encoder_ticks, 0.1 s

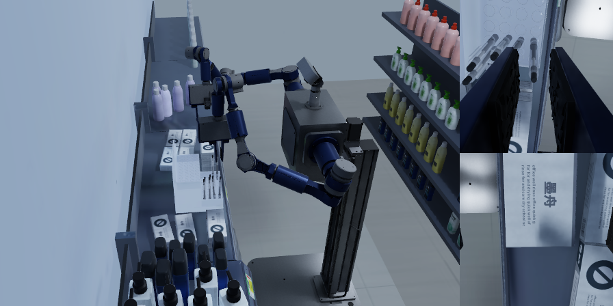R joints -14 73 65 -84 72 134 -37, 410 -211 178, 0 26 -97, 100 0 0, 80. L joints -15 114 -63 -55 -63 143 11, 387 124 221, 0 0 -100, -99 -11 0, 15. Camera 490 1562 1227, -8 -82 -56, -99 10 0
1887,2882,2790,1094,2864,3574,1625,80,1873,3349,1330,1428,1333,3674,2168,15

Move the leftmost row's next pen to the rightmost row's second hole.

1887,2882,2790,1094,2864,3574,1625,79,1910,3321,1324,1355,1315,3708,1966,16
